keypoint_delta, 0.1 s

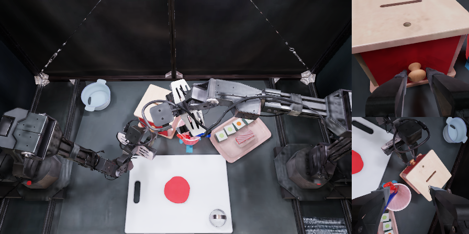R -16 659 332, -40 90 17, -36 -33 87, 59. L -107 881 382, 50 35 79, 84 1 -54, 23. Camera 937, -1 89 45, 100 2 0

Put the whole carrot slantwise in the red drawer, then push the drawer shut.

R498504501504503496502501505 L503502505478499514516500488
